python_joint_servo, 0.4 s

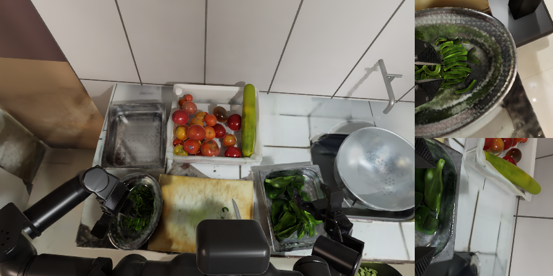R joints 20 -9 -30 -154 10 68 52, 381 -336 150, 80 21 -56, 26 -97 2, 103. L joints -125 89 -135 -124 -47 -70 -51, 236 356 70, 0 0 -100, 34 94 1, 21. Camera 4 47 1186, 48 2 -88, 7 -100 2
right.servo_j([0.354, -0.149, -0.515, -2.682, 0.166, 1.191, 0.913])
right.gripper.move(0.103)
left.servo_j([-2.183, 1.553, -2.364, -2.158, -0.813, -1.219, -0.885])
left.gripper.move(0.021)

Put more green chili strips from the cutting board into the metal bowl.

left.servo_j([-2.164, 1.543, -2.382, -2.159, -0.866, -1.188, -0.842])
